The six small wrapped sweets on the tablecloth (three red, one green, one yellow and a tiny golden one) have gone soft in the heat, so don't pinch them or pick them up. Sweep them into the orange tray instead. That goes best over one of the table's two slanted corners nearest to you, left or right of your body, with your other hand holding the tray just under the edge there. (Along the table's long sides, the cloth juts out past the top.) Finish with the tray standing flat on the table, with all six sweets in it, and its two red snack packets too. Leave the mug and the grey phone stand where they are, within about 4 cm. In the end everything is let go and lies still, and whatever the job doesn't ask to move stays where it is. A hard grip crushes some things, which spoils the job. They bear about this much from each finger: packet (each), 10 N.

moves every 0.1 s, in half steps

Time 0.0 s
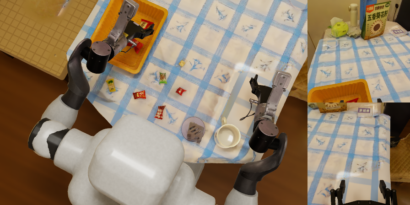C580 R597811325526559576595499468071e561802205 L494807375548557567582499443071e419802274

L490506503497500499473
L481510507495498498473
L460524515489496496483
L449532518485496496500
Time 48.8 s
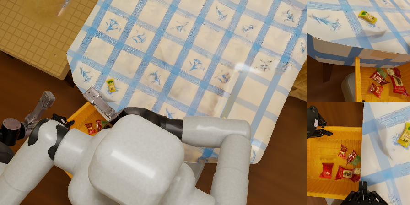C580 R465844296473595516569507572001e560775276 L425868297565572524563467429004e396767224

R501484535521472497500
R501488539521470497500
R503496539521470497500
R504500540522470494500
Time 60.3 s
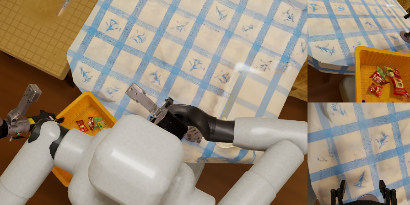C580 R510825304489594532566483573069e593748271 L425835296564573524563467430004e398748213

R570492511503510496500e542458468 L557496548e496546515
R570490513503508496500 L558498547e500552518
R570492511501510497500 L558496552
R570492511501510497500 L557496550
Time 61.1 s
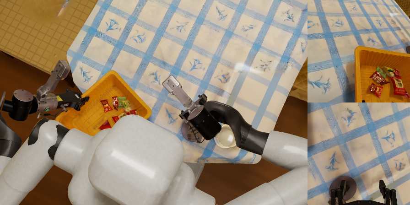C580 R537822308496593536575479563069e607738253 L446835315564573524563467430004e395765224

R568490512503510496500 L558496547
R562492510503508496500 L557496548
R546494507501506497500 L557496550
R531496505 L557496550
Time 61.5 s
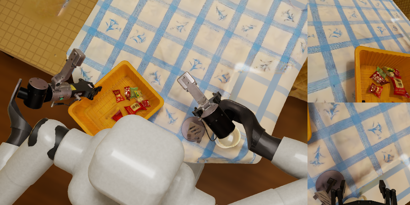C580 R547821310499593537577477559069e611734246 L457835324565573524563467430004e395776233

R517498503 L557496550
R510500502e499480503 L557496550
Re497478508 L555498549
L555498549
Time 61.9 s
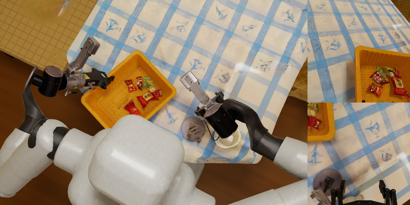C580 R549821310500593537577476559069e611732246 L467836334565573524563467430004e397785244

L552498548
L547498542e511530559
L534498530e504516545
Re496484506 L525506524
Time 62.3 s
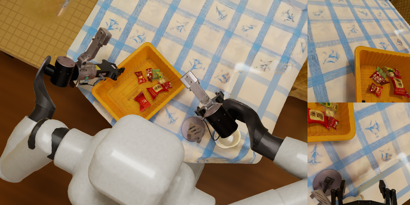C580 R549821310500593537577477559069e611731246 L476836341565572524563467430004e400791254

Re496482506 L520510519
L517512516
L513508514
L509510509
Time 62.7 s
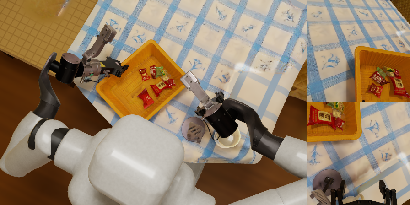C580 R549821310500593537577476559069e611730247 L479838344565572524563467429004e402793258

L507512505
L504514505e492496511
L504514505e490496511
Re498486505 L499512503
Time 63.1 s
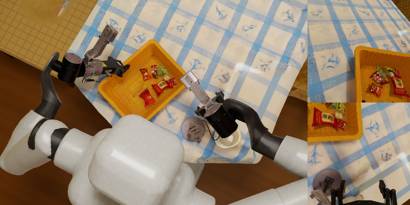C580 R549821310500593537577477559069e611729247 L480840344565572524563467430004e401793259

Re496486506 L500510500
L501504502
hold
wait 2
L498500501500502500529
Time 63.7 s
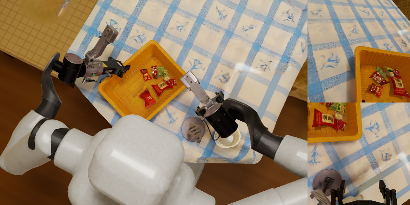C580 R549821310500593537577476559069e610728247 L480841344565572523562467429006e401793259

L498500501500502500529
L500500500500500500522
L500500500500500500505
hold
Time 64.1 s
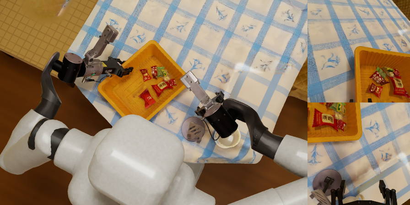C580 R549821310500593537577476559069e610728247 L480841345565572523562467429031e401793260

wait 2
L499488503
L496478506
L487456511502500499539
L479442512502500499539
